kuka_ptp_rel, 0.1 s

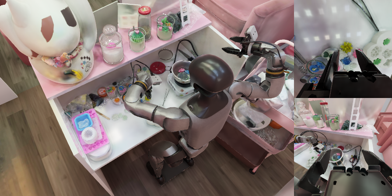R joints 40 -62 -106 -23 82 74 49, 165 -280 331, 88 36 -31, 36 -93 -5, 82. L joints -79 44 -80 3 -19 49 -64, 292 69 41, -4 -17 -99, -99 10 2, 40. Camera -235 423 1005, 45 -30 -84, -55 -84 1

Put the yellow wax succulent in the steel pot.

L: PTP_REL {A1 0.26, A2 -0.13, A3 -0.10, A4 0.59, A5 0.14, A6 -0.68, A7 0.11}
L: GRIP(41.3)
